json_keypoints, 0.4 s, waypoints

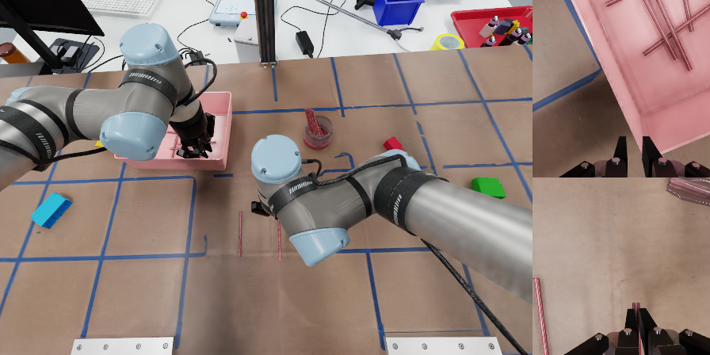R 402 -18 61, 0 0 -100, 0 -100 0, 5. L 556 168 144, 0 0 -100, 89 -46 0, 15. Camera 221 -17 704, 41 4 -91, -2 -100 -5
{"right": {"points": [401.8, -17.2, 181.4, 401.6, -5.0, 61.3, 401.7, -30.4, 61.4]}, "left": {"points": [556.0, 168.0, 264.2, 571.7, 159.7, 144.2, 540.6, 176.0, 144.2]}}

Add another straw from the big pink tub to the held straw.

{"right": {"points": [399.6, 76.5, 147.2, 399.6, 87.7, 27.2, 399.6, 64.5, 27.3]}, "left": {"points": [673.5, 207.0, 260.7, 691.3, 206.8, 140.7, 655.9, 207.2, 140.7]}}
